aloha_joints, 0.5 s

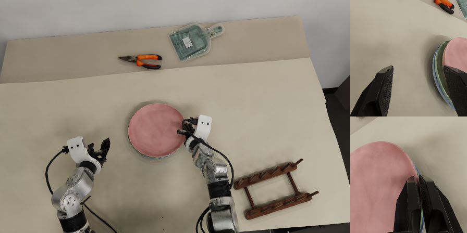R joints -55 -10 1 40 50 36 -13, 468 -79 49, 80 27 -54, -2 -88 -47, 5. L joints -39 24 22 -4 -60 70 29, 400 184 106, 83 -15 -54, 11 -90 42, 49. Camera 71 -33 1015, 41 -1 -91, -4 -100 0
[-0.677, 0.415, 0.386, -0.061, -1.051, 1.226, 0.514, 0.58, -0.967, -0.177, 0.009, 0.699, 0.870, 0.626, -0.224, 0.05]

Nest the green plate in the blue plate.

[-0.677, 0.416, 0.386, -0.061, -1.051, 1.226, 0.513, 0.60, -0.980, -0.160, 0.035, 0.709, 0.853, 0.608, -0.210, 0.29]
